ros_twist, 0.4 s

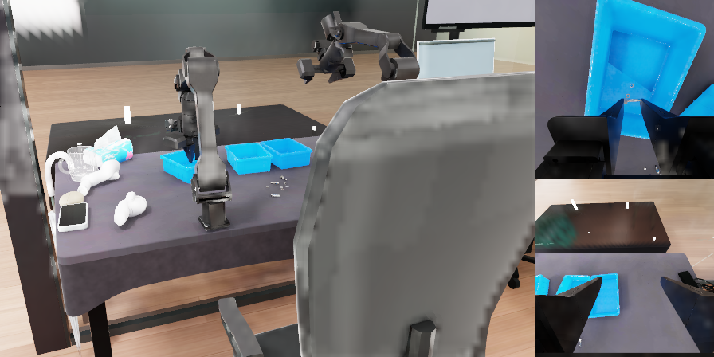R 354 -235 270, 75 -1 -66, -3 -100 -1, 85. L 357 188 58, 6 -1 -100, 51 -86 4, 21. Camera -1027 516 521, 86 -36 -35, -38 -92 0

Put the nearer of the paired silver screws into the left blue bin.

right_twist: {linear: {x: 0.000, y: 0.000, z: 0.000}, angular: {x: 0.00, y: 0.00, z: 0.00}}
right_gripper: {position: 0.085}
left_twist: {linear: {x: 0.043, y: 0.015, z: -0.042}, angular: {x: 0.01, y: 0.09, z: 0.02}}
left_gripper: {position: 0.017}
